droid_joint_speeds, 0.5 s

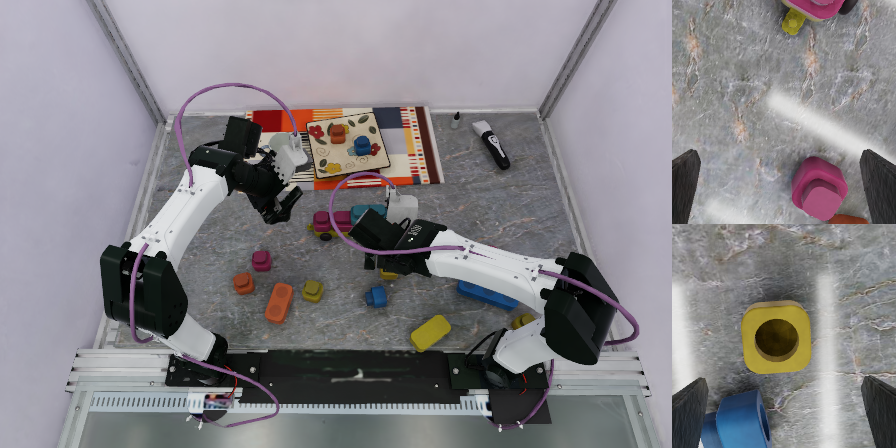R joints 55 85 61 -46 30 54, 222 -89 106, 58 -4 -81, -6 -100 1, 74. L joints -16 90 79 -52 23 39, 331 163 160, 29 -49 -82, -87 -50 0, 74. Camera -167 8 951, 49 3 -87, 1 -100 -3

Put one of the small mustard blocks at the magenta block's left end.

[-0.04, 0.06, -0.25, 0.41, -0.07, -0.18, 0.14, 0.00, -0.01, 0.00, 0.00, 0.00, 0.01, 0.14]
